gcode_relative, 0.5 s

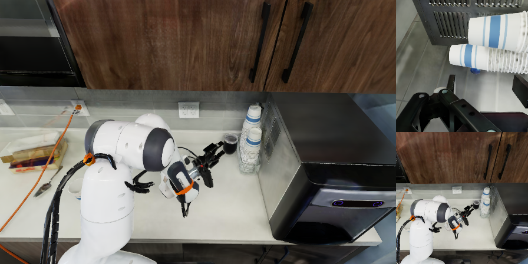R 556 -347 246, 59 -78 21, 12 -18 -98, 73. Camera -150 -208 1004, 73 -2 -68, -1 -100 2

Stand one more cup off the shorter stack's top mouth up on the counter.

G91 G1 X14.1 Y-42.7 Z13.8 A7.5 B-12.7 C-2.4 S73.0
